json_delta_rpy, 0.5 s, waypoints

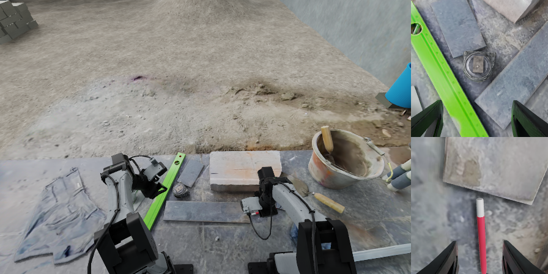R 221 -192 52, 0 3 -100, 99 15 0, 41. L 305 243 166, 32 -50 -81, -76 -64 9, 64. Camera -46 44 868, 66 0 -75, -2 -100 -2

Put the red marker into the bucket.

{"right": {"position": {"x": -1.9, "y": -0.6, "z": -3.6}, "rotation": {"roll": -1.0, "pitch": 0.5, "yaw": 2.8}, "grip": 0.41}, "left": {"position": {"x": 7.3, "y": -7.0, "z": 18.3}, "rotation": {"roll": 0.8, "pitch": -5.4, "yaw": -4.0}}}
